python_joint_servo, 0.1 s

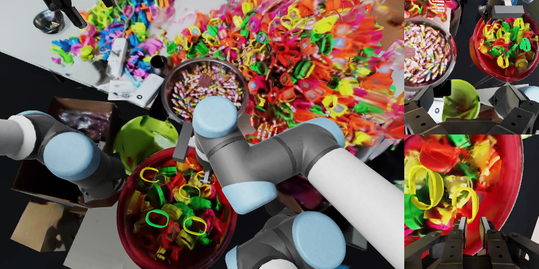R joints -193 -118 141 -113 -90 -51, 100 -32 146, 0 0 -100, 100 7 0, 17. L joints -142 -119 100 -67 -119 80, 248 270 450, -17 -45 -88, -99 5 16, 85. Camera -90 -71 766, 41 14 -90, 32 -95 0
right.servo_j([-3.368, -2.054, 2.457, -1.973, -1.573, -0.887])
right.gripper.move(0.017)
left.servo_j([-2.470, -2.075, 1.738, -1.164, -2.071, 1.388])
left.gripper.move(0.085)

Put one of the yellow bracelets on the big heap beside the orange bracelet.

right.servo_j([-3.354, -2.009, 2.482, -2.043, -1.573, -0.889])
